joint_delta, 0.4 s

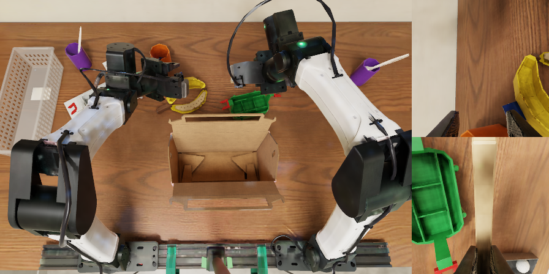R joints 17 113 97 -50 -2 -83, 454 -117 144, 36 14 -92, 91 13 38, 11. L joints -7 106 65 4 34 86, 473 111 143, 60 -62 -50, -64 2 -77, 37. Camera 61 33 788, 33 -1 -94, 0 -100 1

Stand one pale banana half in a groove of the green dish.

R495526436548478432489 L465511597330389370495
